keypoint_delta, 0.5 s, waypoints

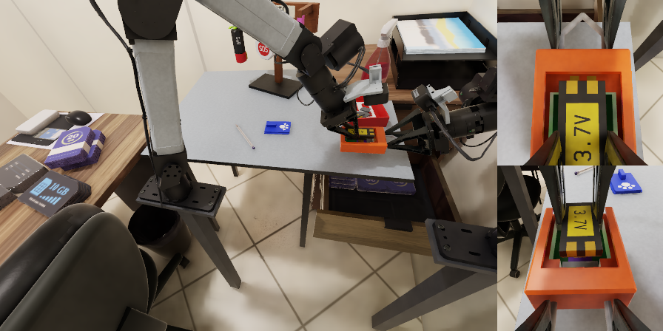R 284 383 399, -88 42 23, 26 1 97, 40. L 201 364 422, 58 80 -15, -25 0 -97, 30. Camera 438, -10 73 68, 99 14 0

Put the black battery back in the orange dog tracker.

R500500500510501539490499461 L500506502502499504498500492
